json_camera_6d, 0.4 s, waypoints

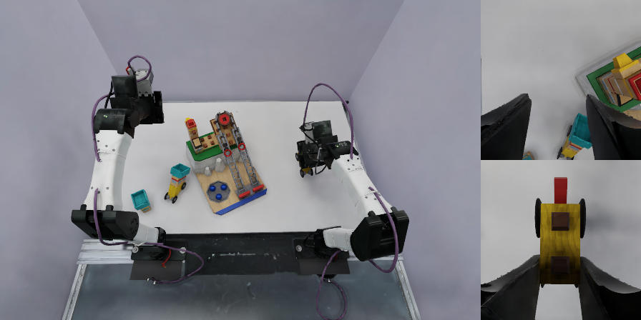R 254 9 922, -12 -1 99, 97 -19 11, 31. L -296 -157 813, 1 -38 92, 100 1 0, 56. Camera 950, 1 -51 -86
{"right": {"position": [0.254, 0.009, 0.922], "rotation": [-0.192, -0.981, -0.034, 0.974, -0.195, 0.112], "gripper": 0.031}, "left": {"position": [-0.296, -0.157, 0.813], "rotation": [0.012, -0.924, -0.383, 1.000, 0.013, -0.001], "gripper": 0.056}}

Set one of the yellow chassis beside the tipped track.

{"right": {"position": [0.082, -0.011, 0.908], "rotation": [-0.251, -0.887, -0.388, 0.910, -0.353, 0.218], "gripper": 0.017}, "left": {"position": [-0.295, -0.157, 0.813], "rotation": [0.012, -0.924, -0.383, 1.000, 0.013, -0.001], "gripper": 0.056}}
